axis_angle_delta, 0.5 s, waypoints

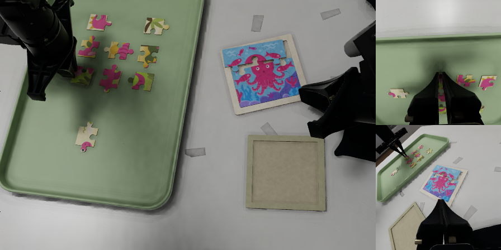R 311 -55 34, 34 74 -58, 69 -62 -38, 0. L 359 306 19, -2 1 -100, 99 -11 -2, 6. Camera 1 0 709, 36 15 -92, 6 -99 -14

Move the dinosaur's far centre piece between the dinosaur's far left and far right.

right position: 0.0 0.0 0.0; rotation: -0.43 0.79 0.43 0.1
left gripper: 2.1
